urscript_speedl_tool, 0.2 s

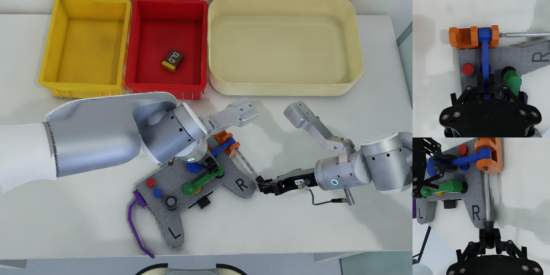R 154 802 213, -61 79 7, 71 51 48, 13. L 31 798 273, 25 95 19, 57 2 -82, 8. Camera 857, 3 93 37, 100 -3 0

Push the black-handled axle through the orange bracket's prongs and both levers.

speedl(in_tool([0.000, 0.000, 0.000, 0.00, 0.00, 0.00]), a=5) # right
rq_move(255) # right
speedl(in_tool([-0.001, -0.005, 0.003, 0.00, 0.00, 0.00]), a=5) # left
rq_move(255) # left
